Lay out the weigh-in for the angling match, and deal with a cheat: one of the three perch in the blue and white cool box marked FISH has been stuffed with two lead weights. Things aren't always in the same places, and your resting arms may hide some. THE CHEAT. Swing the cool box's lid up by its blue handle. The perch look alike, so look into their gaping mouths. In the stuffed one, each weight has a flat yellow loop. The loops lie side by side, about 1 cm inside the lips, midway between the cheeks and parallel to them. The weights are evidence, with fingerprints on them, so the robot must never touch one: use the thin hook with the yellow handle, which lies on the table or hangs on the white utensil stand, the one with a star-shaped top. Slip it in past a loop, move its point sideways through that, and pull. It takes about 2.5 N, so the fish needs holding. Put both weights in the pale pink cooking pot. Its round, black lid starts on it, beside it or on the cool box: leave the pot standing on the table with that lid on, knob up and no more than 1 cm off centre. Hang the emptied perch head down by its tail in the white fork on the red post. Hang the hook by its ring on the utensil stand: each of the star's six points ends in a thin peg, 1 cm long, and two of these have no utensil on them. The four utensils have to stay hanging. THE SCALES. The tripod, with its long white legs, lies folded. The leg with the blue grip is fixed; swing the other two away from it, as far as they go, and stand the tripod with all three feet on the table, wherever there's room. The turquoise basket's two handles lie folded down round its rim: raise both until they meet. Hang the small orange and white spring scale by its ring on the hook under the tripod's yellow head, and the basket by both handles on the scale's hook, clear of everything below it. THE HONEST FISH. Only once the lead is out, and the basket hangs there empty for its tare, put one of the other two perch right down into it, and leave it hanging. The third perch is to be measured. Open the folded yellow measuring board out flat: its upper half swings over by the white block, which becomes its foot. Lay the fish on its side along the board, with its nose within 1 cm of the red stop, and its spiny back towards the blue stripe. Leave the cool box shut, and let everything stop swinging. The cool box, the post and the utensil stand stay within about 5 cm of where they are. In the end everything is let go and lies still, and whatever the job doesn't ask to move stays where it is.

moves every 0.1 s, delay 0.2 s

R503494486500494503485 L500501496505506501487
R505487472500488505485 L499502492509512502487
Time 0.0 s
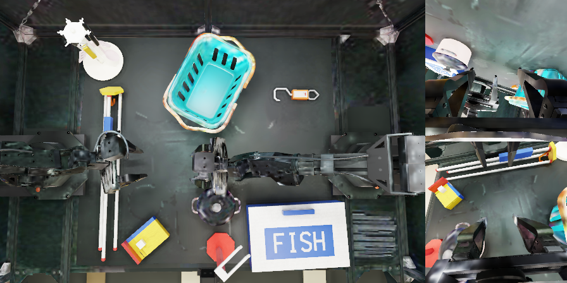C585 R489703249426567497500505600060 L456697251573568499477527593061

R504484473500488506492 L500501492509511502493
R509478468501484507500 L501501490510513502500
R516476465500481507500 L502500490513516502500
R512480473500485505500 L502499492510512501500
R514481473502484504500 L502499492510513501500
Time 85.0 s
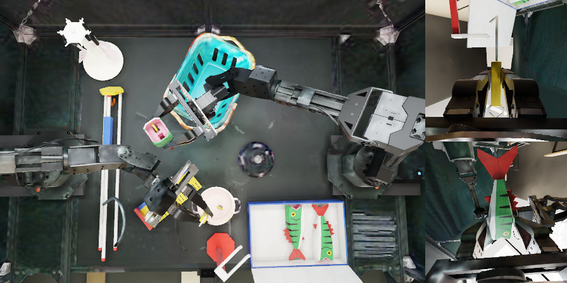C585 R472654267420496440560499420052 L499652223577522440562495578009

L482447544501504497500
L483449547499504499500
L483452550496506500500
L483453550494508501500
L485462545494509502500
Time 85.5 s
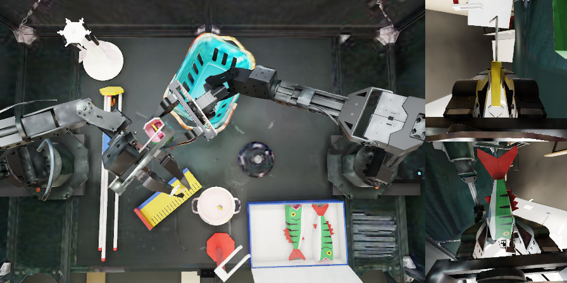C585 R472654267420496440560499420052 L488630241573519434568494573009

L487471540495509502500
L488477535496508502500
L492483526497506501500
L492489523499505500500
L492492521501504500500
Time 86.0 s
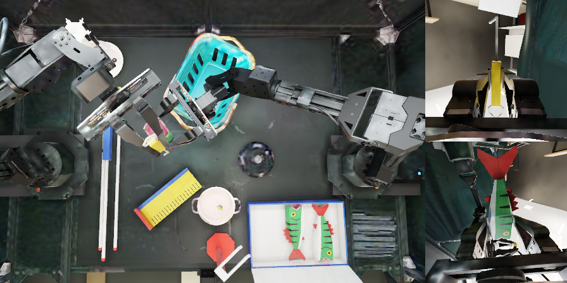C585 R472654267420496440560499420052 L481618257563516424577503564009

L493493521501503501500
L494495519501502501500
L496496515501502500500
L498496513
L499496511501501500500
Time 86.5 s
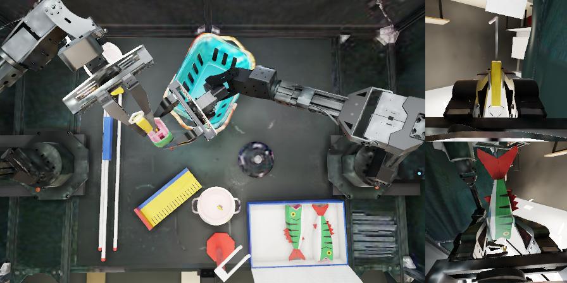C585 R472654267420496440560499420052 L476616264558518420581504559009

L499496511
L499497511501501500500
L499497511
L500497509
L502497507
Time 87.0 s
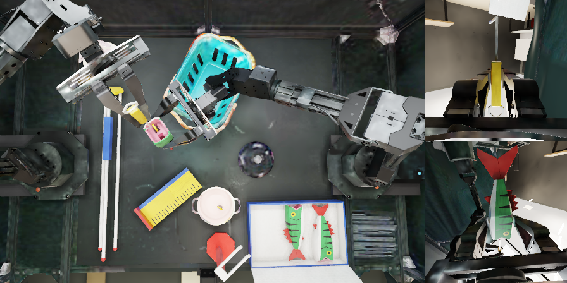C585 R472654267420496440560499420052 L474616267555520419582504557009

L503498505
L503498504
L503498504
L503498503
L504498503
L504498503
L503498503
L503498503
L503498503
L504498503
L504498503
L503498502
L503498502
L504504502501500499500
L505511502501500498500
L505516503501500497500
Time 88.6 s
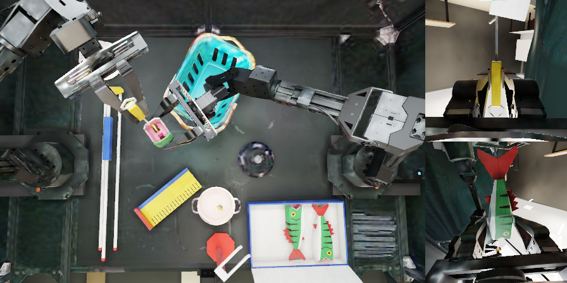C585 R472654267420496440560499420052 L474616268555520419582504557009

L505519502501499497500
L504518501
L504516500
L503516500
L503515500
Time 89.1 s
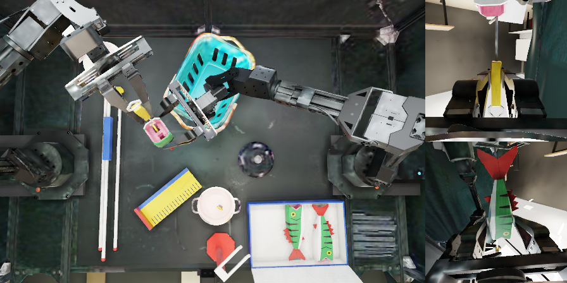C585 R472654267420496440560499420052 L475623269556520420582500557009

L503511500
L504510500
L503509499
L504510500
L504509499
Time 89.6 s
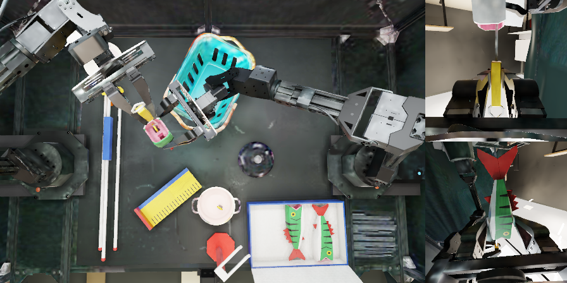C585 R472654267420496440560499420052 L475627270556520420582500557009

L504510499
L504510499
L503508499
L502505499
L502504498
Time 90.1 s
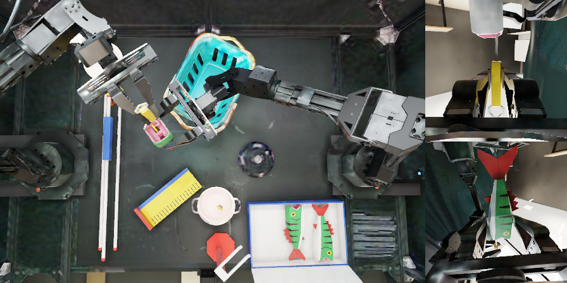C585 R472654267420496440560499420052 L475630270557520420582500558009

L503503499
L503502499
L502501498
L502501498
L502501498
L502501498
L502501498
L502501498
L502501499
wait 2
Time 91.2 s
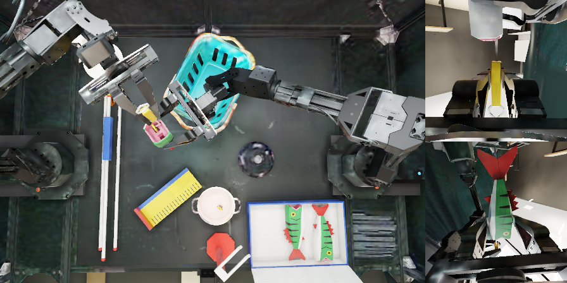C585 R472654267420496440560499420052 L476631270556520420582500558009

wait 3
L499500498
L497501497
L495500496
L492499495
L491499495
L491499494
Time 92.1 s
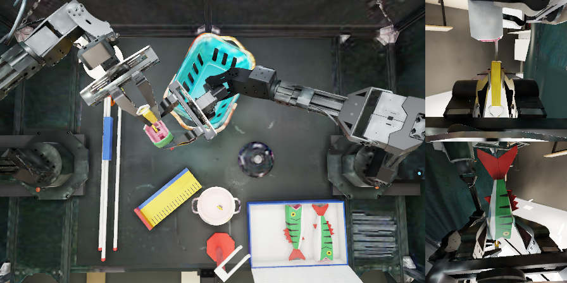C585 R472654266420496440560499420052 L475631269557519420582499558009

L493496496
L495492499
L496488500
L496486500
L496484500
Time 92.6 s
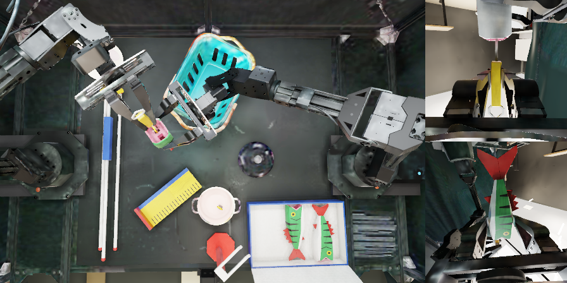C585 R472654266420496440560499420052 L474631268556519420582500557009

L496482500
L496481500
L497481500
R500503500 L496480499
R500505500 L496479499
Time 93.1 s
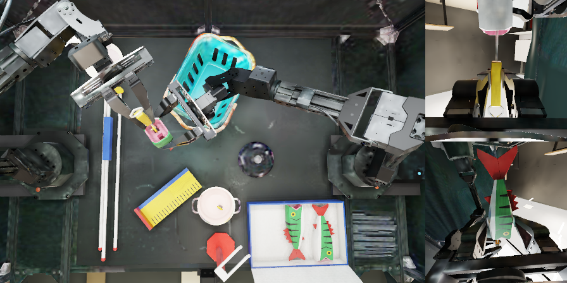C585 R472652266420494440560499420052 L474627268556520420582501557009

R500507500 L496470499
R500509500 L496462499
R500512500501500497490 L495457499501501497500
R499519500501499495490 L495454499500501496500
R499525499501499494490 L496452497500500495500
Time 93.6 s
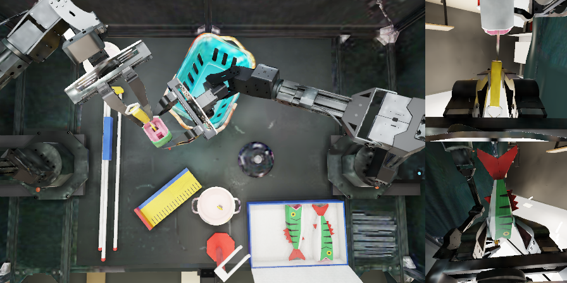C585 R472646267420491441559502420052 L474621268556522420582503558010

R499531498500499493490 L496450495500500495500
R498534498500499492490 L503460481500499493500
R499516498499499496490 L511483471502497496500
R499507498 L512494472502497498500
R499507499 L512503470501497499500
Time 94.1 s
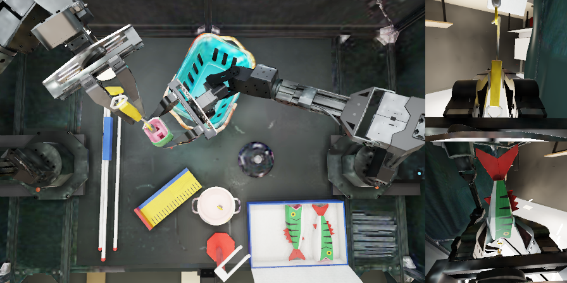C585 R472652267420496440560501420052 L476607264558520421581500559010

R499506499 L513509470501495500500
R499505498 L511509475501496500500
R499505498 L510512474501497500500
R499505498 L511517474501496500500
R499505498 L509515478501496500500
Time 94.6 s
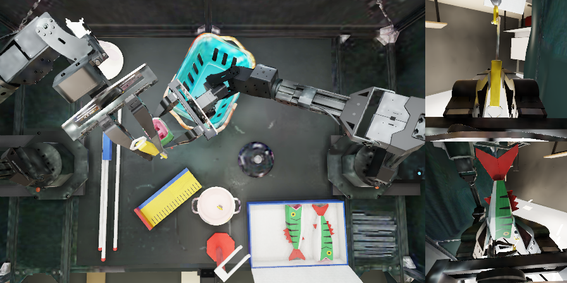C585 R472653267420496440560501420052 L482611252561520423579500562010

R499504498 L508518476501496500500
R499502498 L509522477501495500500
L507519482501496500500
L507522481501496501500
L507526481501495501500
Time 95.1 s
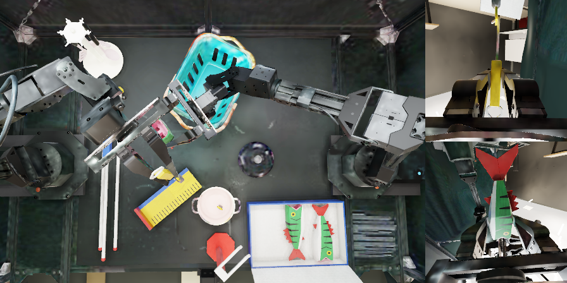C585 R472654267420496440560499420052 L487620241564521426575500566010

L506521483501496500500
L506523483501496500500
L508526483500494500500
L507522487500495500500
L507524486500494500500
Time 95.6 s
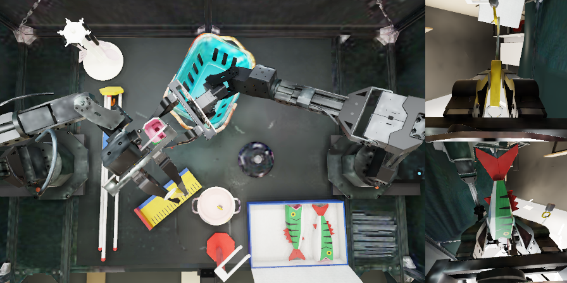C585 R472654267420496440560499420052 L490632234569523432570500571010

L509528486500493499500
L508524489500493500500
L509526488500494500500
L512531489500493501500
L511527491500493501500
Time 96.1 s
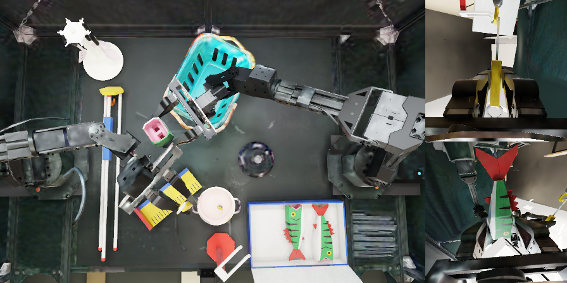C585 R472654267420496440560499420052 L494643227575522438564499577010

L511528490500494502500
L512531489499494502500
L510527491499495502500
L509528490499496502500
L508527491500497502500
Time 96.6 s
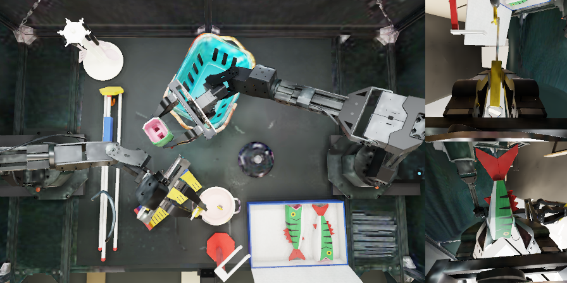C585 R472654267420496440560499420052 L499656223580524445557500582010

L508528492500497502500
L505517495
L503514495
L503513496
L503513496500499501500
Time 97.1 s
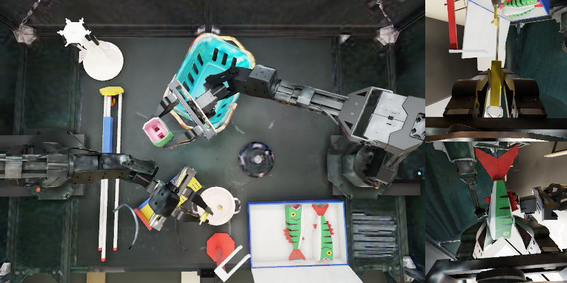C585 R472654267420496440560499420052 L502666219581526448554500584010

L501511495
L501509496
L501508497
L501507497
L501507496
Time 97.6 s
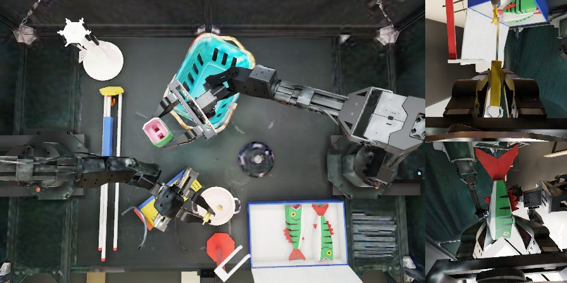C585 R472654267420496440560499420052 L503671219582527449552501585010

L501506497
L500504497
L499500498
L499499499
L499499499
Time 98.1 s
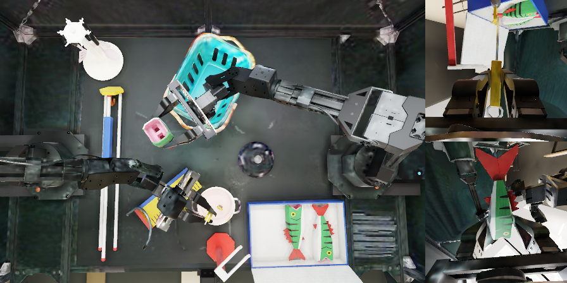C585 R472654267420496440560499420052 L504674218582527449552501585010

L499498499
L499498499
L499498499
L499498499
L499498499
hold
L499499499
L500499499
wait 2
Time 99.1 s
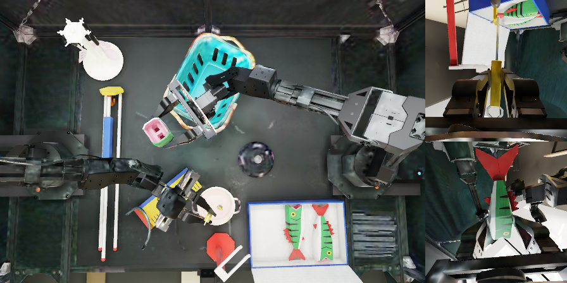C585 R472654267420496440560499420052 L504674217582527449553501585010

L500511500
L499524501
L498534501
L498537501
L500532503
L502527506
L504520509
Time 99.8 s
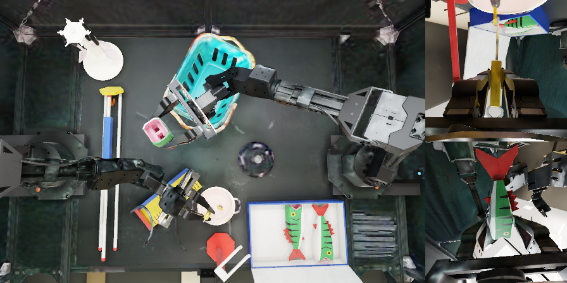C585 R472654267420496440560499420052 L503687217581527448554500584010

L506517512
L508514514
L508512514
L507506511
L507504509
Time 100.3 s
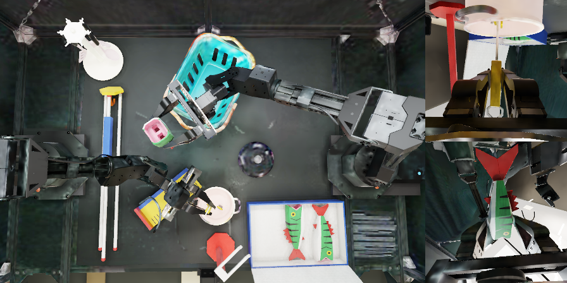C585 R472654267420496440560499420052 L504695220581528448554501584010

L507505509
L507506510
L506502508
L506501508
L507501509
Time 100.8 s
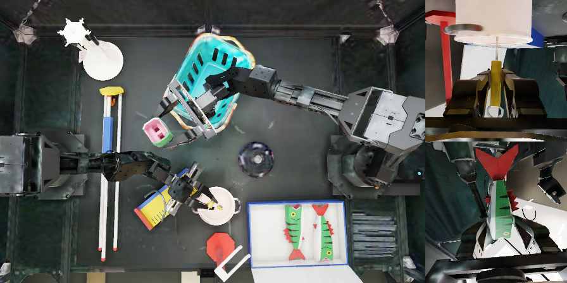C585 R472654267420496440560499420052 L506698222581528448554502584010

L508502511
L508502511
L505500508
L504499506
L503498505
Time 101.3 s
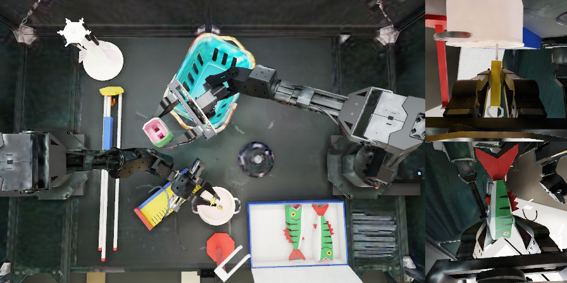C585 R472654267420496440560499420052 L507699224581528448554501584010

L503498505
L504498505
L504498504
L503498504
L503497504
L503497504
L503497504
L503497504
L503498504
L502498503
L501499501
hold
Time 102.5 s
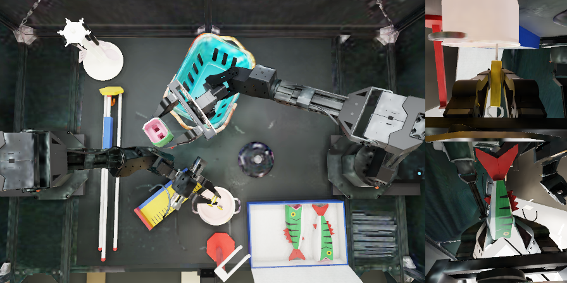C585 R472654267420496440560499420052 L508699225581527448554501584010

hold
R500501500508501506490 L501489500
R500500500516501512490 L501480500
R500499500521502515490 L500472500
R500500499522502516490 L500467500
R500500500526502519490 L494464499500500501500
R500500500530502522490 L489461498500500502500
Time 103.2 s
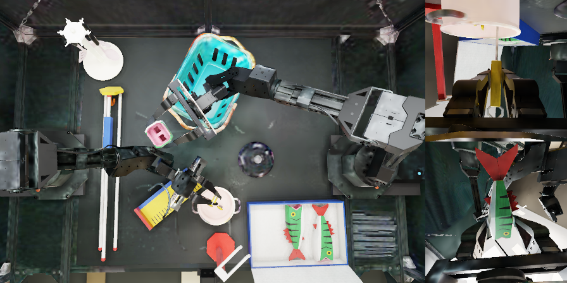C585 R472654267420496440557524422052 L508694225581527448553502585010

R500500500527502519490 L487464497500501502500
R500499500526502518490 L476477496499502506500
R500500499526501519490 L465488496498502510500
R500500500528502520490 L458492497498503512500
R500499499520501514490 L469495499499502508500
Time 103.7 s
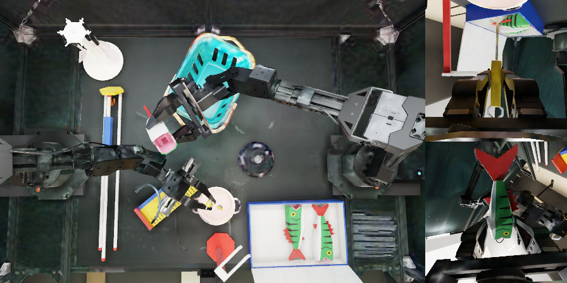C585 R472654267420496441538573444052 L500678224578531446554510584010

R500499500520501514490 L469499503500500509500
R500499500524502517490 L464502505501499512500
R500498500528502520490 L458502506501498514500
R500498500519501514490 L470503505502499509500
R500498500522501516490 L471507509503496510500
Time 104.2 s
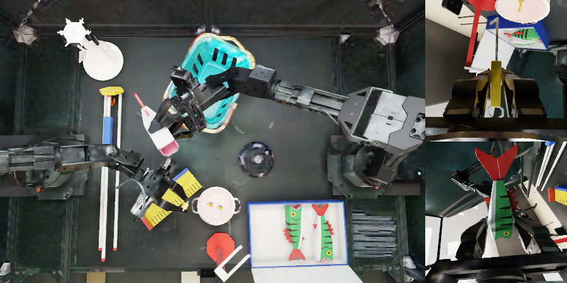C585 R472655267420496441513596475052 L485675224572541444552522583010

R500498500528502521490 L467510514504493513500
R500498499528501520490 L469509516504493512500
R500498500531502522490 L471510522506490511500
R500498499537502527490 L471512528507486512500
R500497500528502520490 L480510523507489508500
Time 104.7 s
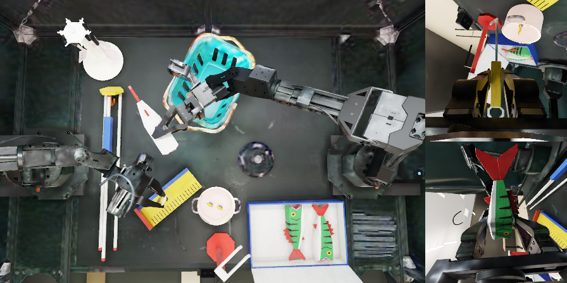C585 R472655267420496441484598514052 L471676228569554452540528587010

R510502489517500511490 L486508522507491505500
R520506480513498507490 L488508523506489505500
R528506471514496507490 L488508526506487506500
R521498476510497506490 L492507519505491504500
R523499477509497506490 L494506520506491503500
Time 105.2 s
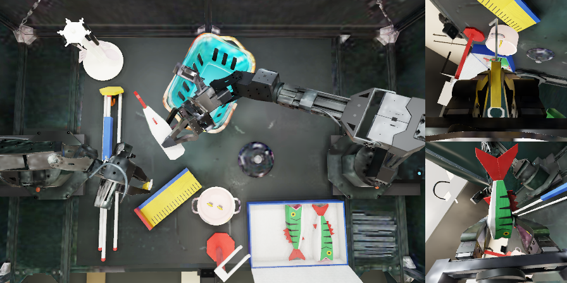C585 R477659263421499439465583544052 L464677238570564468520525595010

R528502476511497508490 L494504523506489502500
R532504473512497509490 L493504527506487502500
R524500478508497507490 L496504521505490502500
R524502479508497507490 L497503522505490502500
R528506478509497508490 L496502524505489501500
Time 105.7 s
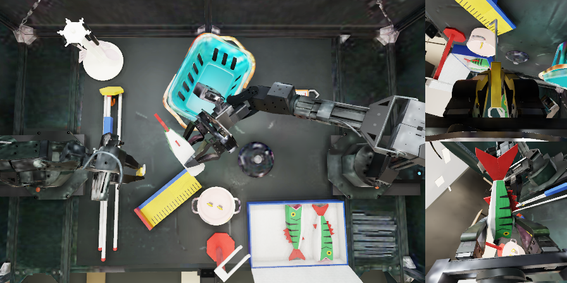C585 R488663253423501436456573553052 L460677246572567483504520598010

R532508476511497509490 L496501528506487501500
R524505481507498506490 L498502521505491501500
R524507481507498507490 L498502520505491500500
R527512479508498509490 L498500524505488500500
R531515476510497510490 L497500527505486500500
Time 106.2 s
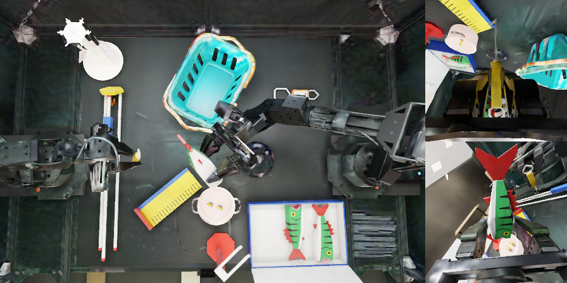C585 R499667246425501434448560561052 L458676255573569498488515598010

R523510481507498506490 L499501521505491500500
R522512481506498506490 L499501520505492500500
R524515478508498508490 L498501523504489501500
R527520473510498509490 L497501527505487501500
R520514479507498506490 L498502520504491501500
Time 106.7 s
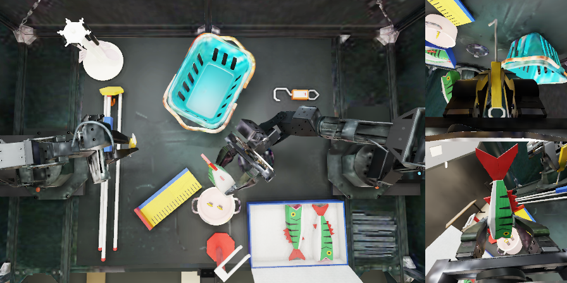C585 R510673238426501432439544566052 L456675264572568515470512595010

R518514478507498505490 L498501520505491501500
R519517475509498506490 L497501522504489501500
R522521469510497508490 L496501525505488501500
R517516476507497505490 L499501519504492501500
R514517475506497503490 L498502519504492501500
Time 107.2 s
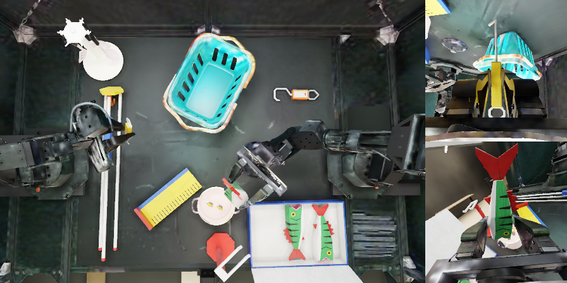C585 R518680228428502431433525570052 L453674273567567530452508588010

R514520471508497504490 L498503521504490502500
R516524464510496505490 L496503524505487502500
R513519473507497502490 L499502518504492502500
R510517472506497502490 L499501517504493502500
R509517468508497503490 L498501520504490501500
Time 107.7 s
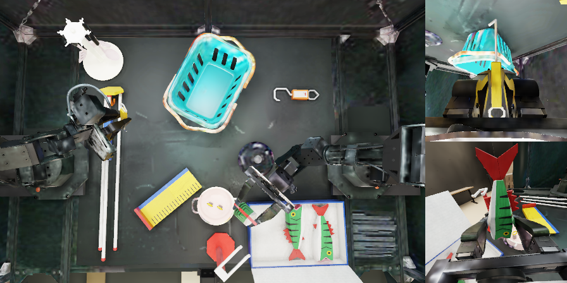C585 R523686215431504428428509569052 L450675282560567544438504578010

R510518459509495504490 L497501523504487501500
R509514468506496502490 L499501517504492501500
R506510485503498500490 L497501522505489502500
R504508497 L494502528505484502500
R503507501 L491502533506480502500
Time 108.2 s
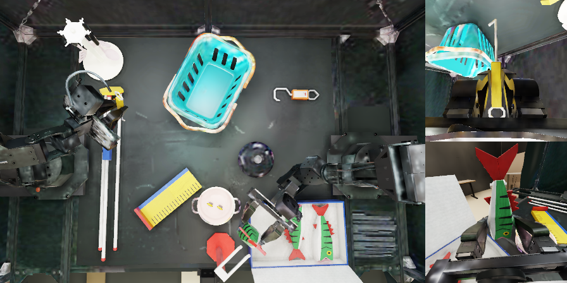C585 R526690203434506425425497566052 L447676290551566556425502566010

R503506500 L490502533507480501500
R503506500 L490502532508480501500
R503506501 L490502530507480502500
R504506500 L491502528508480502500
R504506500 L490502528508480501500
